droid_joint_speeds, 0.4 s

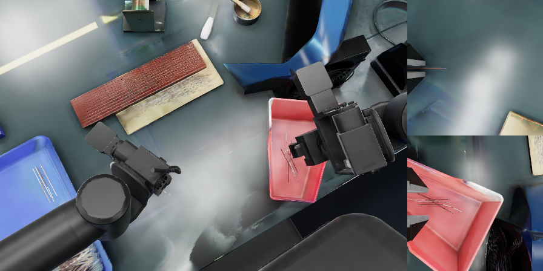R joints -82 -86 121 -151 -125 5 -69, 216 -234 129, 21 -2 -98, -12 -99 0, 29. L joints -61 36 -101 -110 146 -16 74, 318 60 14, 0 0 -100, 40 -92 0, 8. Camera 161 24 836, 23 -13 -96, -49 -87 0

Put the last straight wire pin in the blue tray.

[0.00, 0.00, 0.00, 0.00, 0.00, 0.00, 0.00, 0.72, 0.00, 0.01, 0.00, 0.00, 0.00, 0.00, -0.02, 0.98]
